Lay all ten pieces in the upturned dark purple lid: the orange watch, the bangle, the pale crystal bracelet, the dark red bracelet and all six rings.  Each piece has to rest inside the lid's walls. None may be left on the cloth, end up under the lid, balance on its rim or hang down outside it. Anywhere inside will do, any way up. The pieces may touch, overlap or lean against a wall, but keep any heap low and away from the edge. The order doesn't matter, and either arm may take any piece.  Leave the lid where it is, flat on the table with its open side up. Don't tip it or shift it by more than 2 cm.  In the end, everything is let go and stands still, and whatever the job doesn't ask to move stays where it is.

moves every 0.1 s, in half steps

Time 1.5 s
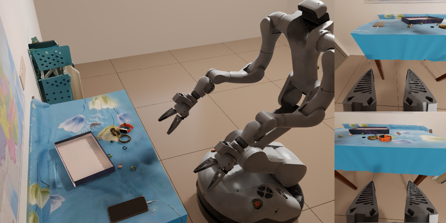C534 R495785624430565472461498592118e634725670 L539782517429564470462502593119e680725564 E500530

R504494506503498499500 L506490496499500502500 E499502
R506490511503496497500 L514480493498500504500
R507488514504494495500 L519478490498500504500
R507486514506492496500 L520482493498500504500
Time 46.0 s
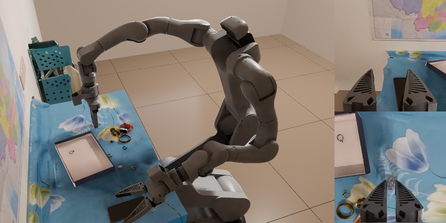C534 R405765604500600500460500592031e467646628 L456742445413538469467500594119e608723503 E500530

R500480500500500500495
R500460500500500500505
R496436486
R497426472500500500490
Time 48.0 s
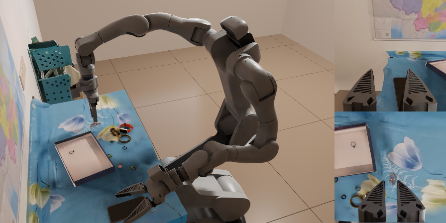C534 R405753602501600500462500592048e468639628 L456742445413538469467500594119e608723503 E500530

R496498507499504502517
R497498509500504500507
R497498509500504500500
R498500512
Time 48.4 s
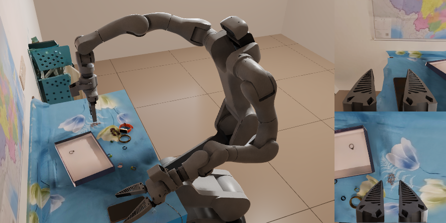C534 R404752604500600500464500593058e468639629 L456742445413538469467500594119e608723503 E500530

R502504511500504500500
R502502507
hold
hold
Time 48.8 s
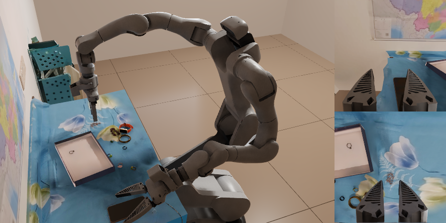C534 R405753605500600500465500594058e468638630 L456742445413538469467500594119e608723503 E500530

hold
hold
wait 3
R500510500500506500500
R500520500500510500500
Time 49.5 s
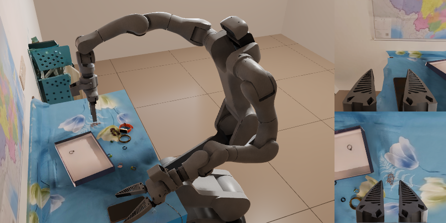C534 R404753604500600500468500595058e468639630 L456742445413538469467500594119e608723503 E500530

R501526503502512501500
R501526503501510498500
R504524501501508498500
R506524502501508498500
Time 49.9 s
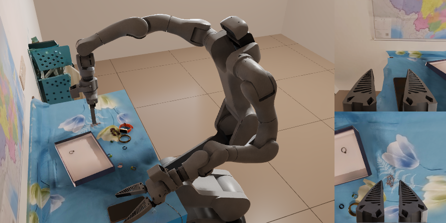C534 R404757604500600500475500597058e468642630 L456742445413538469467500594119e608723503 E500530

R506518502
R503516503
R504516501
R504518501
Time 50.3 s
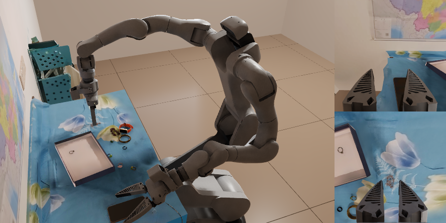C534 R404759605500600500476500597058e468643630 L456742445413538469467500594119e608723503 E500530

R503516499
R503516499
R502514501
R504514501
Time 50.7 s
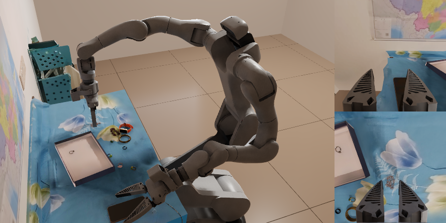C534 R404761604500600500476500597058e468645630 L456742445413538469467500594119e608723503 E500530

R502514501
R504512501
R504512501
R503512499
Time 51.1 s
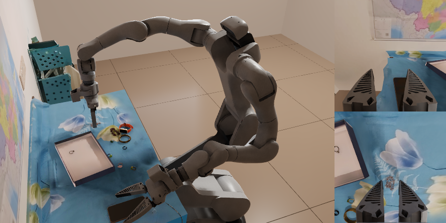C534 R404763605500600500476500597058e468646630 L456742445413538469467500594119e608723503 E500530

R504516499
R503512499
R503510499
R503510499
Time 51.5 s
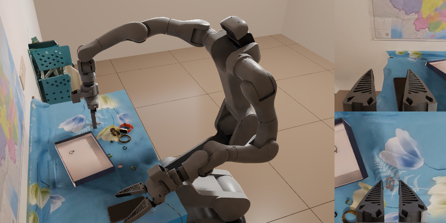C534 R404764605500600500476500597058e467647629 L456742445413538469467500594119e608723503 E500530

R504508499
R504506499
R504504499
R504504499
R503504499
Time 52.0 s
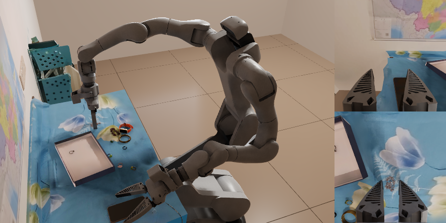C534 R404765605500600500476500597058e467647629 L456742445413538469467500594119e608723503 E500530

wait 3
R502504501
R502504501
R502504501
R500504500
R502504501
R502504501
R502504501
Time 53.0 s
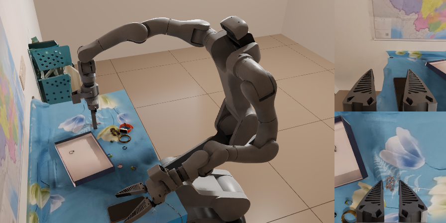C534 R404765605500600500476500597058e468647629 L456742445413538469467500594119e608723503 E500530

R502504501
R502504501
R502504501500500500495
R502504501500500500495
R502504501500500500495
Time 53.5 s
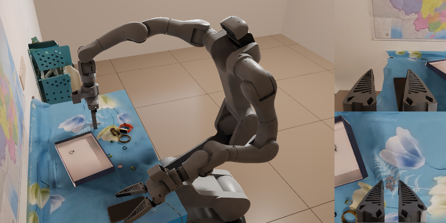C534 R405765605500600500476500597055e468647630 L456742445413538469467500594119e608723503 E500530

R500502500500500500490
R500502500500500500495
R502498501500500500490
R500498500500500500490
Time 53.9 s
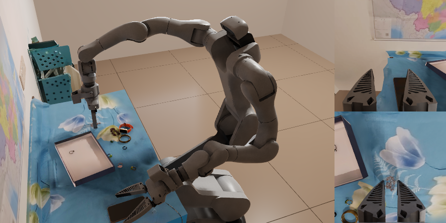C534 R405765605500600500476500597042e468646630 L456742445413538469467500594119e608723503 E500530

R500498500500502500490e499508496
R500500500500502500490e500508494
R505504504501500498490e498508493
R506504502501500498490e499506491
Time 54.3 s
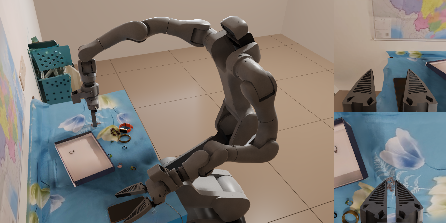C534 R404765604499600500476500597028e468647630 L456742445413538469467500594119e608723503 E500530

R504502501501500498490
R504502501501500498495
R502502501501500498495
R502502501500500500495
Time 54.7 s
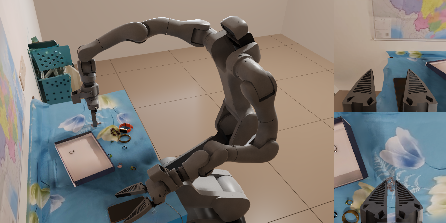C534 R404765604500600500477500597027e468647630 L456742445413538469467500594119e608723503 E500530

R502502501500500500505
hold
hold
hold
R502492501
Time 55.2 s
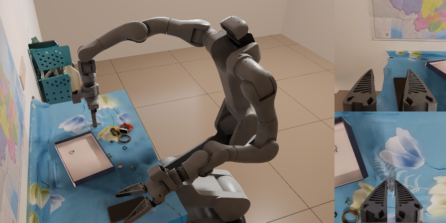C534 R404765604500600500476500597027e468647630 L456742445413538469467500594119e608723503 E500530

R502486501
R500468500
R494452498
R494438485
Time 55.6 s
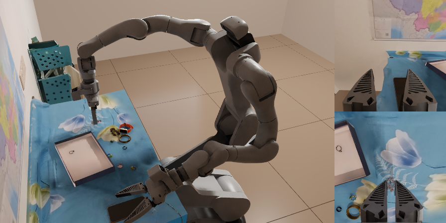C534 R405760605500600500476500597027e468644631 L456742445413538469467500594119e608723503 E500530

R496432475
R494454479
R494480492
R494494498
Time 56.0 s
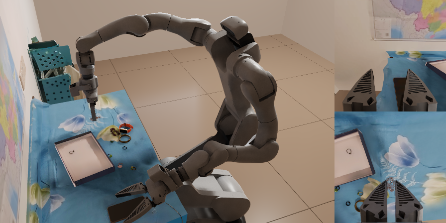C534 R405753602500600500476500597027e468640630 L456742445413538469467500594119e608723503 E500530

R495494496
R494494498
R497496497
hold
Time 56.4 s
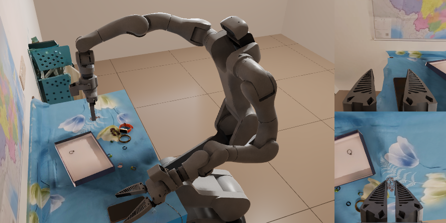C534 R405752602500600500477500597027e468639630 L456742445413538469467500594119e608723503 E500530

hold
hold
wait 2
R500500487500496500500
R502502475499494502500
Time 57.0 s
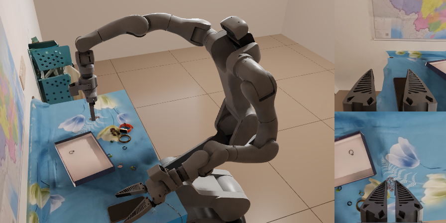C534 R405752600500600500475500597027e468639629 L456742445413538469467500594119e608723503 E500530

R503504472501492503500
R498498468499494504500
R496496467499494504500
R496498475
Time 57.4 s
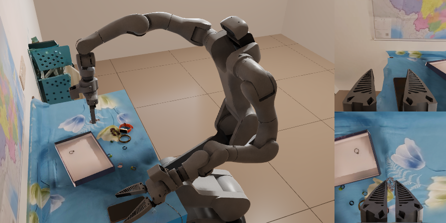C534 R406752595499600500472500596027e468638628 L456742445413538469467500594119e608723503 E500530

R496498475499494502500
R497500472499494502500
R503502472501492503500
R502502469501492503500
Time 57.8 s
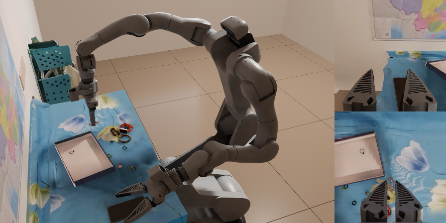C534 R406752590498600500467500594027e468638625 L456742445413538469467500594119e608723503 E500530

R499498466499492504500e499506496
R496498469499494504500e499508497
R499506483499496502500
R499506477499494502500
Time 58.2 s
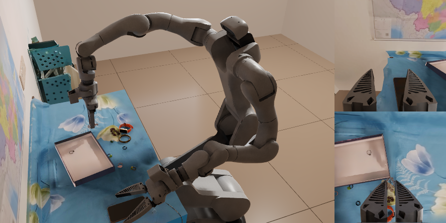C534 R406751584496600498463500593027e468638624 L456742445413538469467500594119e608723503 E500530

R500504470499492502500
R500504468501492503500
R500502470501494504500
R500502470499494504500
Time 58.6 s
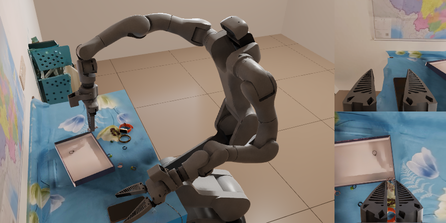C534 R406752579494600498459499591027e468638621 L456742445413538469467500594119e608723503 E500530

R499498466499494504500
R498498470499492502500
R498500470499492502500
R501506473501492503500
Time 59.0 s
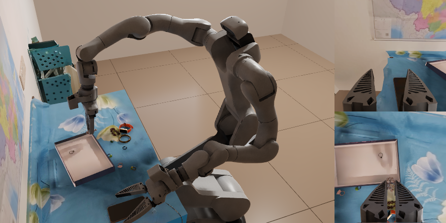C534 R406752572493600497455500589027e468639618 L456742445413538469467500594119e608723503 E500530

R501506471499492504500
R500506468499492504500
R500502468499492504500
R498500468499492504500
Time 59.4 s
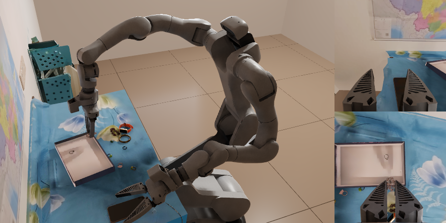C534 R407752566491600496450499587027e468639615 L456742445413538469467500594119e608723503 E500530

R499502472499492502500
R497508472499494502500
R501514473501494503500
R503516472501492503500
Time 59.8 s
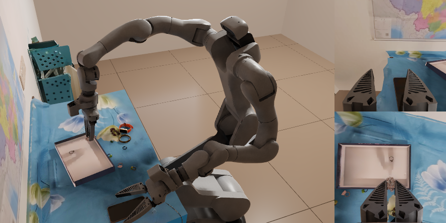C534 R407754561490599495446499584027e468641612 L456742445413538469467500594119e608723503 E500530

R500514470499492504500
R500514470499492504500
R501514473499492502500
R501522477
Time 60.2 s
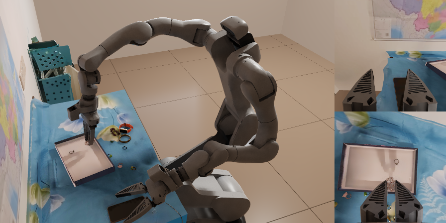C534 R407756555489599494442498582027e469643609 L456742445413538469467500594119e608723503 E500530

R503528486
R502532488
R500532487
R501528490
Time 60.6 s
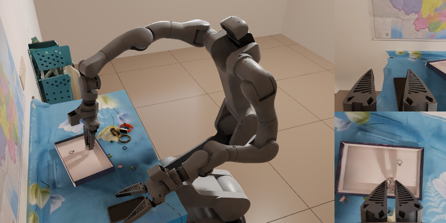C534 R407761553489599494442499582027e469647606 L456742445413538469467500594119e608723503 E500530

R501520496
R502514501
R501508503502500501514
R499506502501500503513
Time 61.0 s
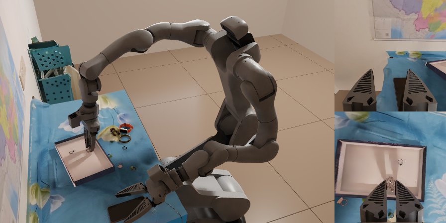C534 R407763553489599495442498581034e470649605 L456742445413538469467500594119e608723503 E500530

R498504499500500500509
R496498499
hold
R501504503
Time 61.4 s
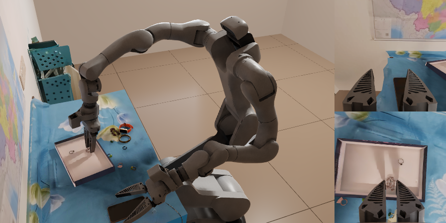C534 R408763553489599495442498581038e470649605 L456742445413538469467500594119e608723503 E500530

R507470511
R518440521
R514444522497498501540
R511466518499494502540
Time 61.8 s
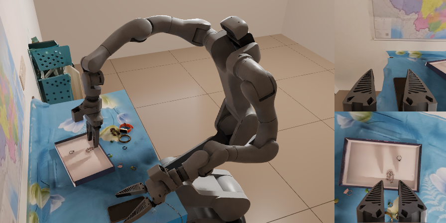C534 R412757556490599494441498581064e468639612 L456742445413538469467500594119e608723503 E500530

R512482521502494501540
R511486523503494499527
R511486525503494499516
R515488524501492498506e500486532
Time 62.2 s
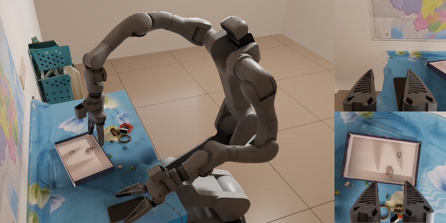C534 R415755560491599495438498578097e468634616 L456742445413538469467500594119e608723503 E500530

R517488525501492498500e500486532
R513490519
R511492518502496501500
R511496523502494501500
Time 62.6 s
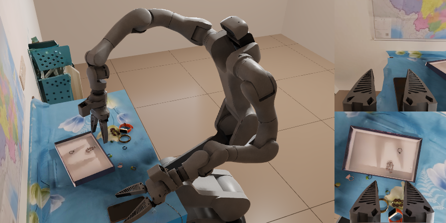C534 R419753564492600495434498575098e468632621 L456742445413538469467500594119e608723503 E500530

R513496525503494499500
R515496524501494498500
R517496525
R515496524500496500500
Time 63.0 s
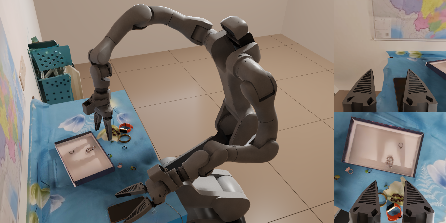C534 R423753568494600496431499572098e469629626 L456742445413538469467500594119e608723503 E500530

R513496523502494501500
R512496521503494499500
R512496521503494499500
R516498527
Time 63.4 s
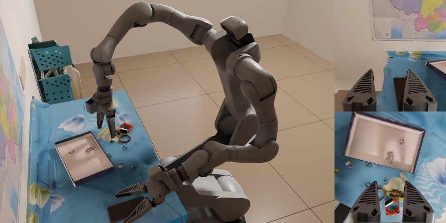C534 R426753572494600496428498570098e470628629 L456742445413538469467500594119e608723503 E500530

R519498525501494498500e504500531
R515496524e503502528
R519500525501496498500
R516498527503494499500
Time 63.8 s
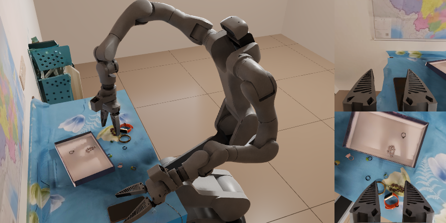C534 R430753576496600497426499567098e470627635 L456742445413538469467500594119e608723503 E500530

R513498523503494499500
R514498522
R517498525503496499500
R515498524502494501500
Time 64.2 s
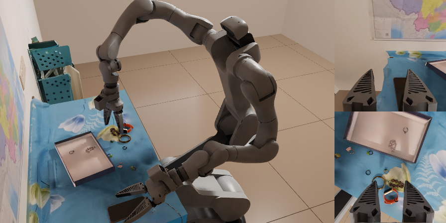C534 R435753581497600498423499564098e472626638 L456742445413538469467500594119e608723503 E500530

R515498524500494500500
R515498524501494498500
R515498524501494498500
R515498524
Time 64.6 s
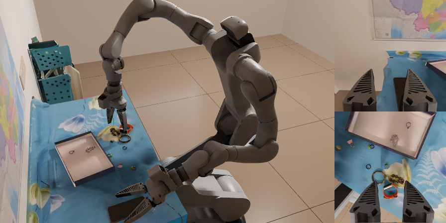C534 R438753585498600498421500561098e473625643 L456742445413538469467500594119e608723503 E500530

R514498522503496499500
R509496518
R511498518502496501500e504506518
R509498518e504508518
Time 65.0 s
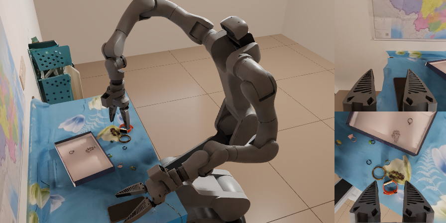C534 R441753588498600499419499559098e474625646 L456742445413538469467500594119e608723503 E500530

R509500516501496498500
R508500515
R508498513
R506498513503498499500
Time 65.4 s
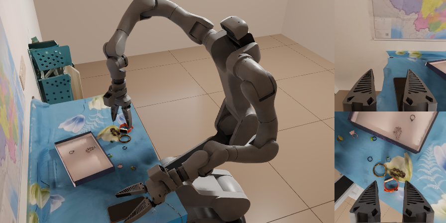C534 R443753590499600499418500558098e475625648 L456742445413538469467500594119e608723503 E500530

R504500514
R502500511502496501500
R502498511
R505498510
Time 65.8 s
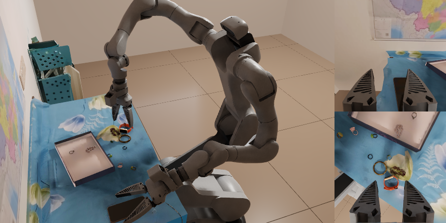C534 R445753592499600500417500556098e475625649 L456742445413538469467500594119e608723503 E500530

R502498511
R502498511500498500500
R501498511
R503500510501498498500
